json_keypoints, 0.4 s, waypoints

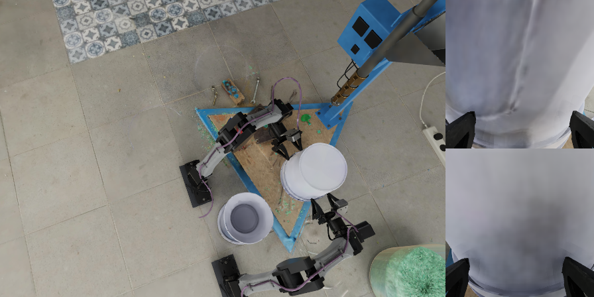R 449 -35 174, -2 98 -22, 98 -2 -19, 73. L 425 177 175, 21 -96 -18, -95 -24 21, 72. Camera 42 10 1262, 10 26 -96, 94 -35 0
{"right": {"points": [451.7, -152.5, 200.4, 403.8, -34.4, 182.9, 494.8, -36.4, 165.4]}, "left": {"points": [399.9, 292.1, 195.6, 381.1, 165.5, 184.3, 468.4, 187.8, 164.7]}}

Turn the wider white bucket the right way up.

{"right": {"points": [438.0, -133.6, 219.8, 387.3, -15.9, 227.6, 464.7, -14.8, 178.9]}, "left": {"points": [391.5, 267.9, 222.0, 374.0, 141.1, 232.4, 447.6, 159.8, 181.1]}}
